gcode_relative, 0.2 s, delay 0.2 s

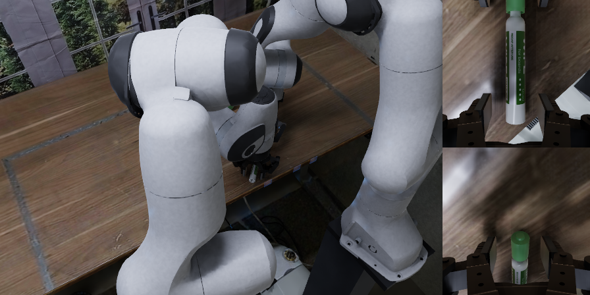R 368 -171 22, -32 34 -88, -73 -69 0, 40. L 298 -98 29, 7 -6 -100, -73 -68 -1, 40. Camera -271 384 1019, 54 -35 -77, -55 -84 0

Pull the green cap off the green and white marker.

T1 G91 G1 X-0.3 Y-0.3 Z0.0
